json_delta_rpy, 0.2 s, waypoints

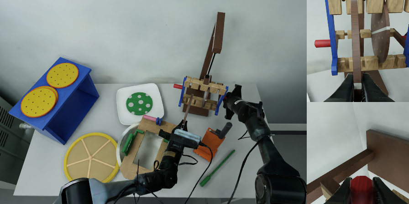R 470 -310 188, 74 4 -68, -67 22 -71, 17. L 323 -108 239, 93 -35 -15, -35 -94 -3, 6. Camera -2 -11 944, 51 2 -86, 0 -100 -2

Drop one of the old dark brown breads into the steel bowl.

{"right": {"position": {"x": 0.0, "y": -0.1, "z": 0.1}, "grip": 0.00}, "left": {"position": {"x": -12.7, "y": 24.3, "z": -11.4}, "rotation": {"roll": 6.1, "pitch": -1.6, "yaw": -7.6}, "grip": 0.00}}
